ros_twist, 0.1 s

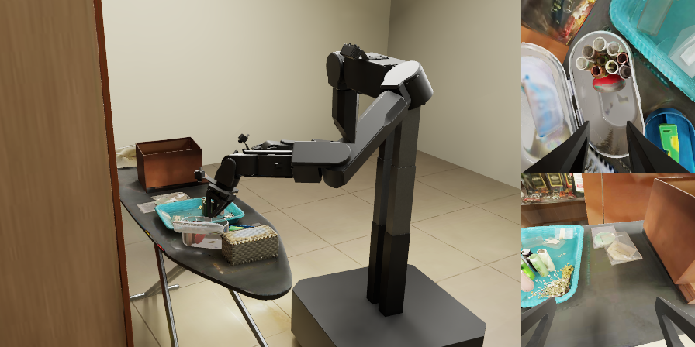R 449 -239 107, 93 -2 -36, -3 -100 -2, 99. L 615 123 104, 38 -5 -92, -64 -73 -22, 36. Camera 1033 1686 823, -32 -88 -34, -94 34 0

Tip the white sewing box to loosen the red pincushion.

right_twist: {linear: {x: 0.000, y: 0.000, z: 0.000}, angular: {x: 0.00, y: 0.00, z: 0.00}}
right_gripper: {position: 0.099}
left_twist: {linear: {x: 0.007, y: -0.015, z: 0.002}, angular: {x: 0.26, y: 0.00, z: -0.65}}
left_gripper: {position: 0.037}
